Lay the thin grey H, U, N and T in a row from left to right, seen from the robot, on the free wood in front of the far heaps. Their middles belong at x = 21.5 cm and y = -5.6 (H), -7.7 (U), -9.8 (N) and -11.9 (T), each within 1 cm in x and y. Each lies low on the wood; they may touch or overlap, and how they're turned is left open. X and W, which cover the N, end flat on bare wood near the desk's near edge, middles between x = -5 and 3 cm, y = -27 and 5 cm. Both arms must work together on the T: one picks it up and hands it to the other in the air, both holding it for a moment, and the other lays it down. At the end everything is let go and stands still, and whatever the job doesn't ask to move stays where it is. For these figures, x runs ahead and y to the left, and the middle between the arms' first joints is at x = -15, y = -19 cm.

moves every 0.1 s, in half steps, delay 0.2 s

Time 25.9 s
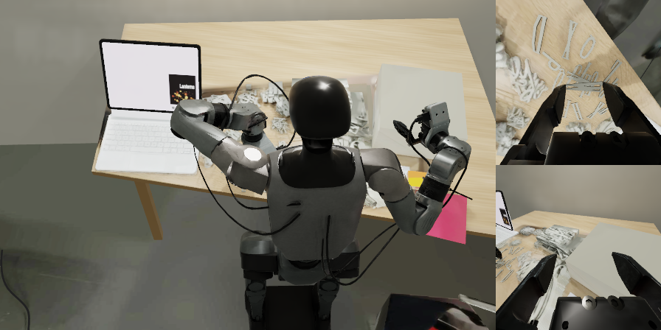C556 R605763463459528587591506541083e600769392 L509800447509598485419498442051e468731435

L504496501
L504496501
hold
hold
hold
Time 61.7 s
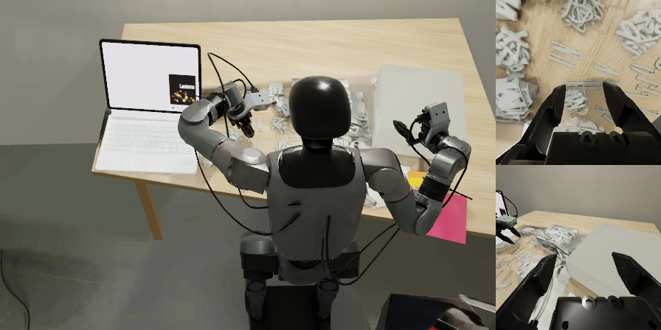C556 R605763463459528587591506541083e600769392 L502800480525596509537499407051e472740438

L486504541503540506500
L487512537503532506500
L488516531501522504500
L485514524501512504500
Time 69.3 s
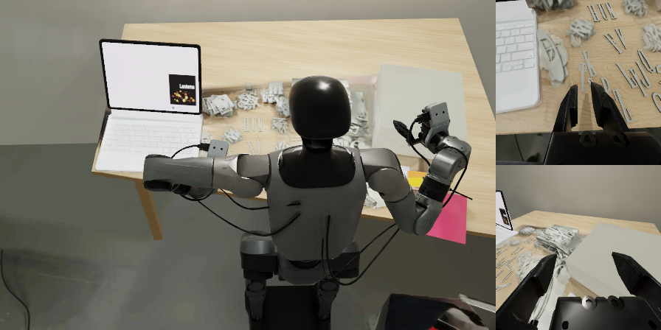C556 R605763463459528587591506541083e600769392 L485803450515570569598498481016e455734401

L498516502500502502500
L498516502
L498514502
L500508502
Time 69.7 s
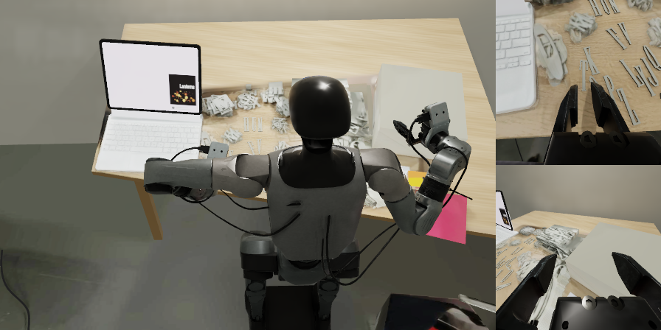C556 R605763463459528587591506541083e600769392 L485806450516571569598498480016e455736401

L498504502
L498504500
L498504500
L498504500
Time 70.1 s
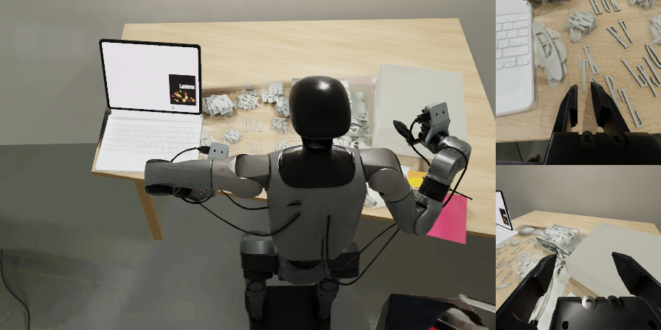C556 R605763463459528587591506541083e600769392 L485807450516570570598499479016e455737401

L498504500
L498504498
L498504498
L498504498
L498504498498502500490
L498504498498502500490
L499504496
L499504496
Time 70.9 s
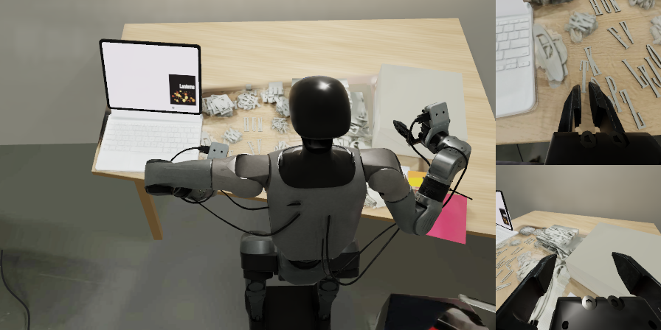C556 R605763463459528587591506541083e600769392 L485807451516570570598499479008e455738401

L499504496
L501504496
L501494496
L499484496
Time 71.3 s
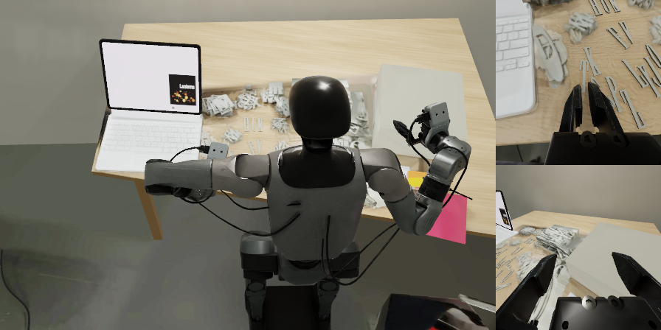C556 R605763463459528587591506541083e600769392 L485807451516570570598499478008e455737401

L501466496
L504450503
L507460505
L509478505
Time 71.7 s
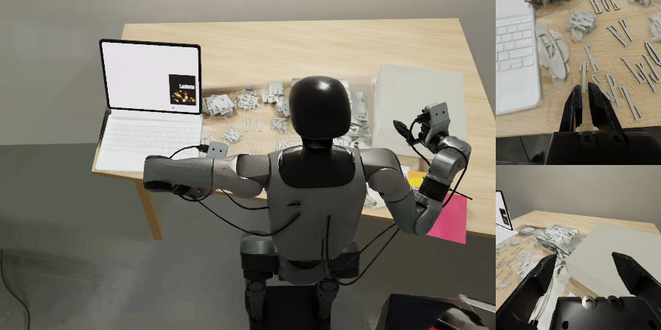C556 R605763463459528587591506541083e600769392 L483803449515572568597500477008e455733401

L507490505
L503492506
L503492506
L501494504
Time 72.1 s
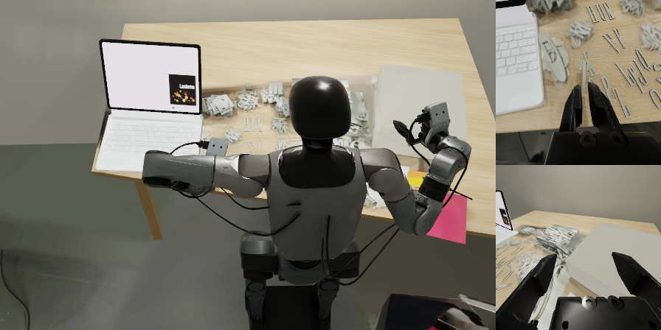C556 R605763463459528587591506541083e600769392 L484801449516572568597499478008e455730401

L502496502
hold
hold
hold
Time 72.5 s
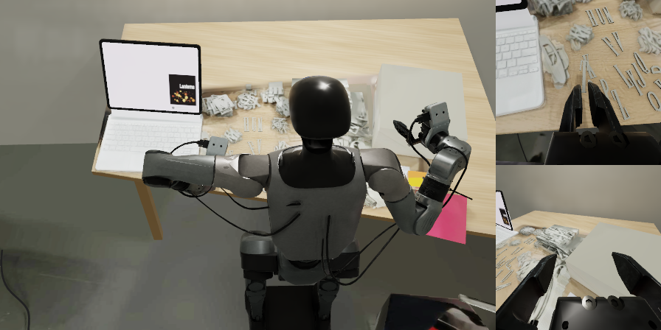C556 R605763463459528587591506541083e600769392 L485800450517571569598498478008e455730401

R478504499497492495460 L513492506500514502500
R454510498493484493460 L527486510500530502500
R438512497491478489461 L537482511500542502500
R434512499491476489480 L539482509500544502500
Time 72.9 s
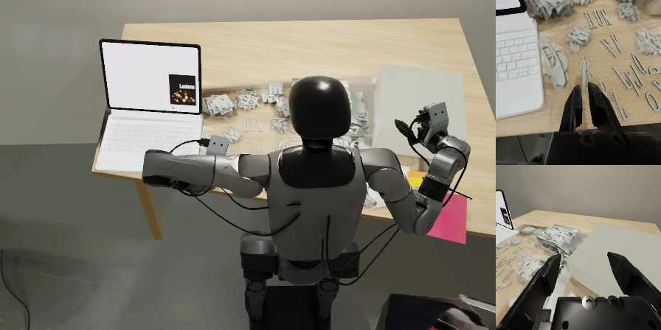C556 R602763463456530585589505544050e600769392 L487799451521570568596499472008e455729402

R434514497491476489492 L539482511500544502500
R434516497491476489500 L539484511499544504500
R434514497491476489500 L537484513499544504500
R434514497489476488500 L533484513499544504500
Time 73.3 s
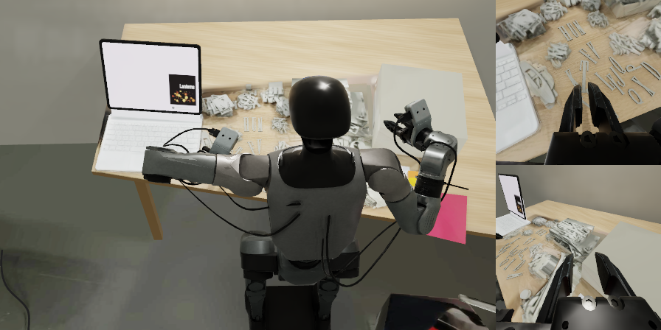C556 R592765463448536577583502555031e601769392 L493795453537570561587498450008e456727403

R434514497491476489500 L533484513499544504500
R436514497491476489500 L532482515499544504500
R436514497491476489500 L532482515499542504500
R436514497489476488500 L530482516499542504500
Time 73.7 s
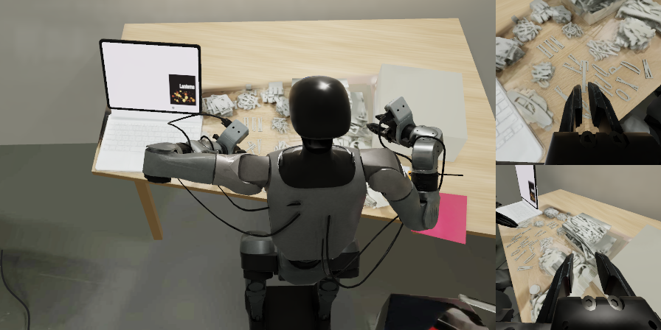C556 R579767462439545565573499568031e603767395 L502791455554570547567498426008e456729405

R434518495489478488500 L528482516501542506500
R436518495489478488500 L526482518501542506500
R436518493489478488500e512486546 L526482518501540506500
R438518495489478488500e511484552 L528482520501540504500
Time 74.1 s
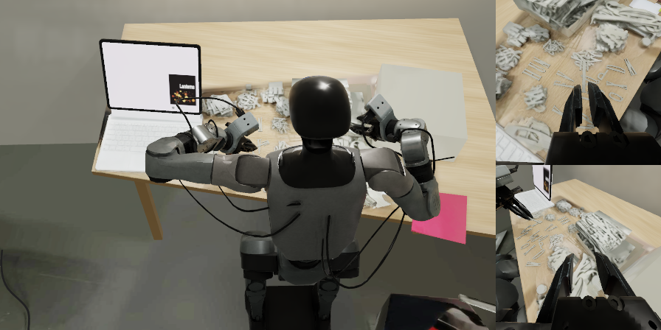C556 R569769462434552555563498577031e605766401 L509788457564570532547498412008e456733408

R433518491487476490500 L526480520501540504500
R433518491487476490500 L525480522501540504500
R437520491488476488500 L526480520501538504500
R439522491488476488500 L526482520501538504500
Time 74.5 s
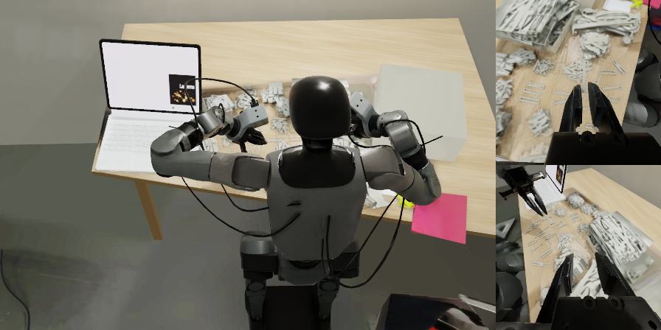C556 R558771462432559544552497585031e606764411 L515784459570570514521498402008e457738416

R443520492487478490500 L524482519501536504500e527526550
R450518493489482490500 L520484519501532504500e528522544
R460516495491486493500 L515482520504524503500
R476510497495492495500e495486523 L507482521504512501500
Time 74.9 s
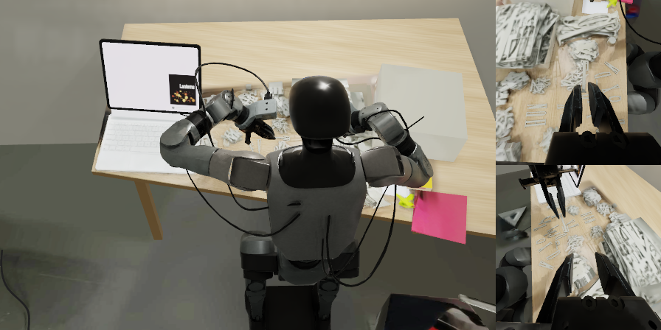C556 R548773461431565530539499592031e603762422 L521782460571571495495497400008e461742424

R480508499494494497500e499484520 L510484516504510501500
R478504499496492497500 L510486514502512500500
R476500501496492497500 L512484514504512499500
R480500501498494498500 L510486514504510499500
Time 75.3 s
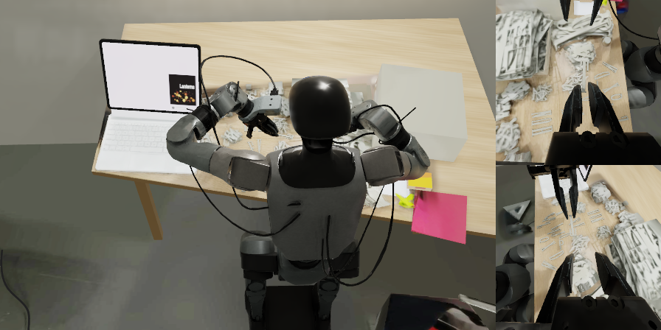C556 R543775460432569524534501594031e601760427 L523781461569571487485497401008e465744429

R484502502496494497500 L509486511504508499500
R486502502 L511484512504510499500
R484500502498496500500 L510484514502510498500
R486498502500496500500e502484514 L510486514504508499500
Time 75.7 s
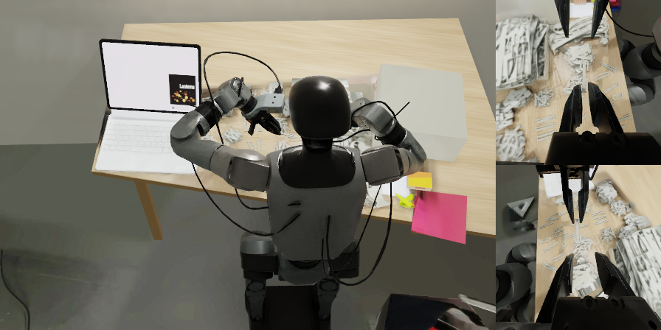C556 R540776460432571520530502595031e599759430 L525780462568571483478497402008e467745431

R491498505e507482511 L507488511
R492496501 L505488509
R492494501 L505488509
R495494505 L505488509
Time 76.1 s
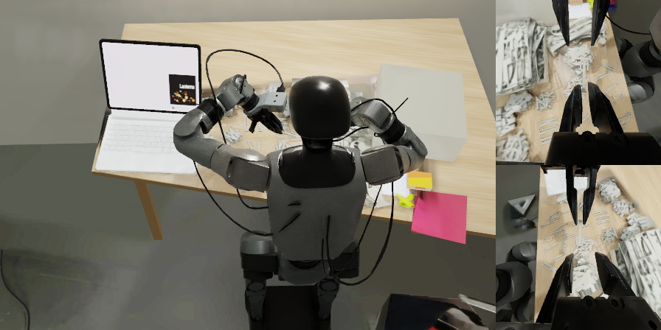C556 R539777460433572518528502596031e600757432 L525780462567572480474497403008e468745433

R495494505 L505488509
R497492506 L503490508
R497494504 L501492506
R498496502 L501496504
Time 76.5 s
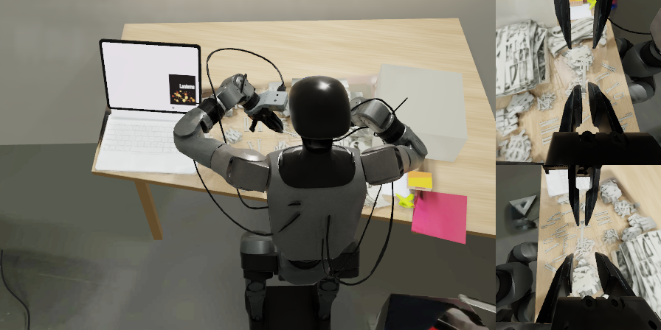C556 R539777460432572518528502596031e600757432 L526779463567572480474498404008e468744433

R499496504
hold
hold
hold
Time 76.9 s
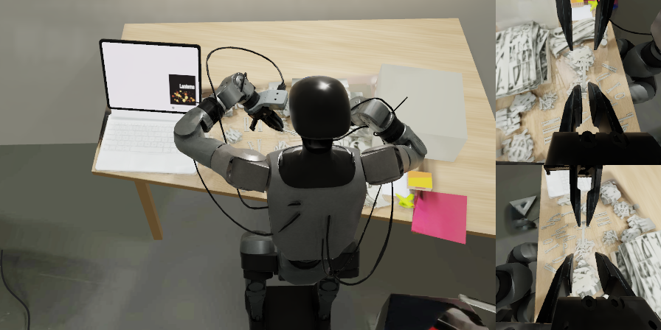C556 R538776460432571518528502596031e599757432 L526778463567571481474499403008e468744433

hold
R492506501
R486510500
R482514500
R490510501
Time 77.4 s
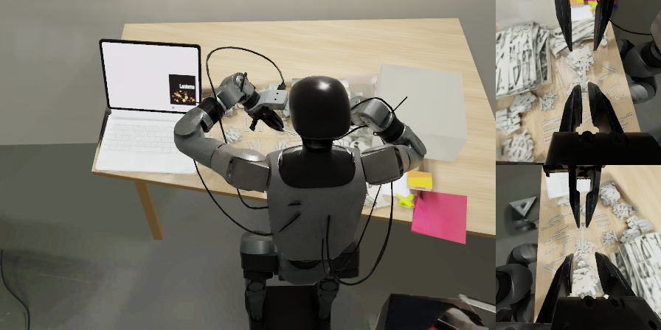C556 R537776460432571518528502596031e599757432 L526778463567571481474499403008e468744433

R492510503e503490506
R490510503e503488506
R484512496
R482512496
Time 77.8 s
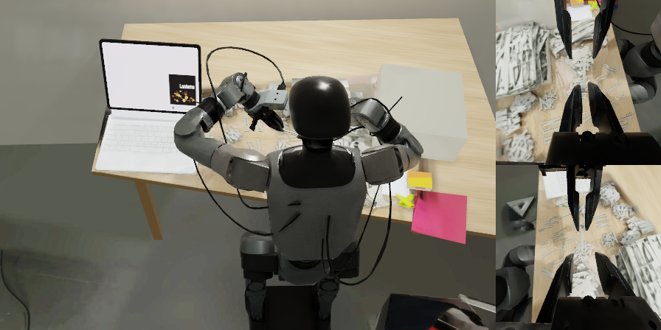C556 R536778461432571519529501596031e597758433 L526778463567571481474499403008e468744433

R488508496
R494504497
Re504492503
R498502498500498500476e504492503
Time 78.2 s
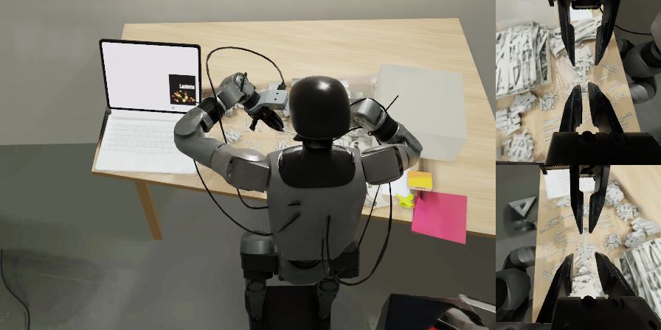C556 R533779461432571518528502596031e597758434 L526778463567571481474499403008e468744433

R499502496498498500476
R498502498498498500489
R498502498498500500495
R498502498498500500495
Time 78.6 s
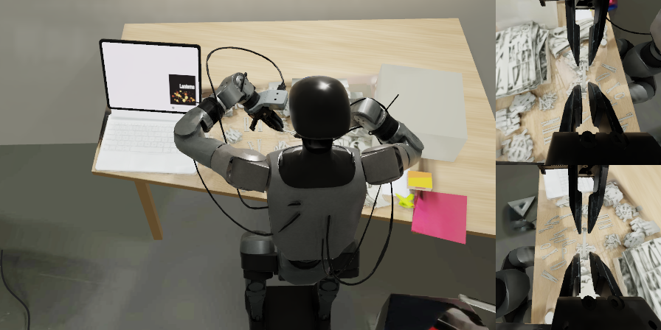C556 R533779461432571519528502596013e598757434 L526778463567571481474499404008e468744433

R500502498500500500495
hold
hold
hold
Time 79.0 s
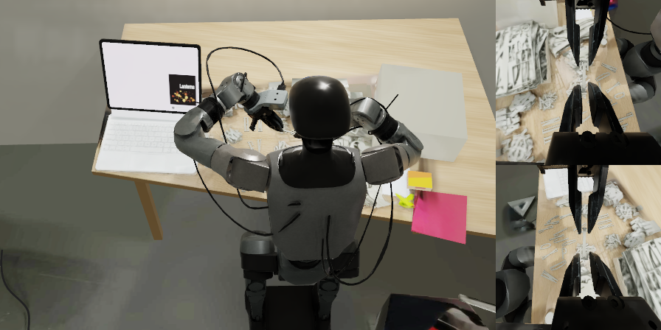C556 R533779461432571519528502596013e597757434 L526778463567572481474499403008e468744433

hold
L500498500500500500523
L500498500500500500523
L500498498498500500513
